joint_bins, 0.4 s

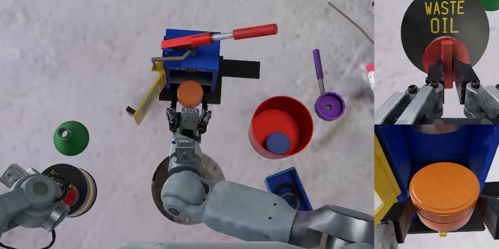R joints -49 76 -48 82 42 10 70, 435 17 154, 88 -6 -46, -7 -100 0, 67. L joints 52 -7 37 -128 -139 -23 -53, 180 332 182, 8 10 -99, 80 -60 0, 12. Camera 127 26 1329, 19 0 -98, 0 -100 0

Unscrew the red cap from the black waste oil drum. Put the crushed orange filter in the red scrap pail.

125 129 132 128 125 126 126 65 127 135 126 121 124 128 126 0
